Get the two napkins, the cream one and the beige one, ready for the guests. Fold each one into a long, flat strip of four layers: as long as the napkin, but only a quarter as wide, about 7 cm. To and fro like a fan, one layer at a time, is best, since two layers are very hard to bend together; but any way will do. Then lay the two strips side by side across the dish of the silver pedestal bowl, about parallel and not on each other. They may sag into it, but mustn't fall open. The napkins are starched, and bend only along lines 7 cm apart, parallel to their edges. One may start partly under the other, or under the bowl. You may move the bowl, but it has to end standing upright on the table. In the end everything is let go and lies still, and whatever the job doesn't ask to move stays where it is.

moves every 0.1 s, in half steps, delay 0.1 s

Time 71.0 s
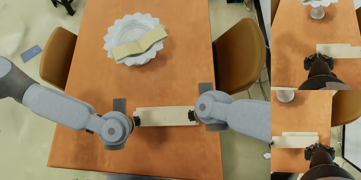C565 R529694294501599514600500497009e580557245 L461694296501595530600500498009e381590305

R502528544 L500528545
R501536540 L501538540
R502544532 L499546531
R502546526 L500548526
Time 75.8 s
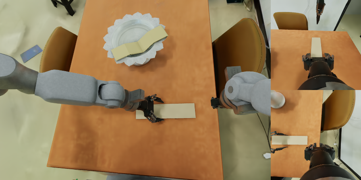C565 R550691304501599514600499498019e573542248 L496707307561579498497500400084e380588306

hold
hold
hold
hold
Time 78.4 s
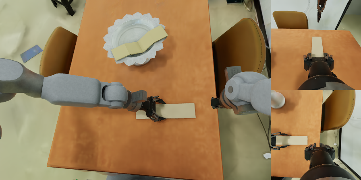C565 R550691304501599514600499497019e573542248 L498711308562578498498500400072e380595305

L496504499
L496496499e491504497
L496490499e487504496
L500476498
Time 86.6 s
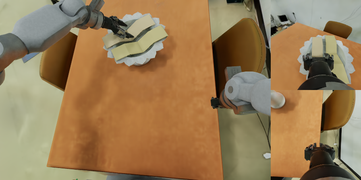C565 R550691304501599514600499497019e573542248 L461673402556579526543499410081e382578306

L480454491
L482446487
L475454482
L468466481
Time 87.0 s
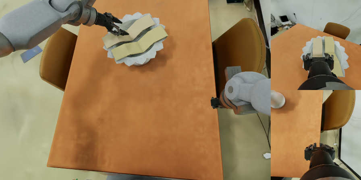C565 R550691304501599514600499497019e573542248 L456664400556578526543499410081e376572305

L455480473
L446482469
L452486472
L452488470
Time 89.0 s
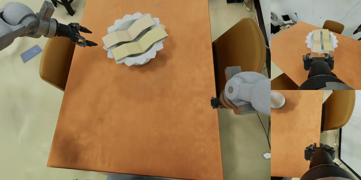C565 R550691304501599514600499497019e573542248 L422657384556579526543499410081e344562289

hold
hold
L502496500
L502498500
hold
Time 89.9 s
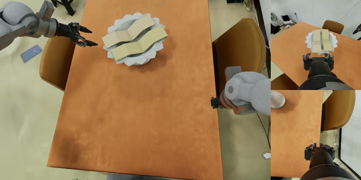C565 R550691304501599514600499497019e573542248 L423657384556579526543500410081e344561289

hold
hold
hold
hold
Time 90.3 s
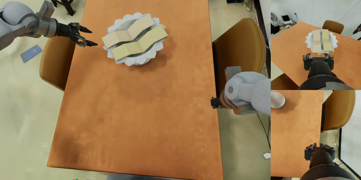C565 R550691304501599514600499497019e573542248 L423657384556579526543500410081e344561289

hold
hold
hold
hold
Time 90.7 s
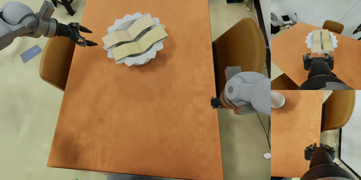C565 R550691304501599514600499497019e573542248 L423657384556579526543500410081e344561289

done
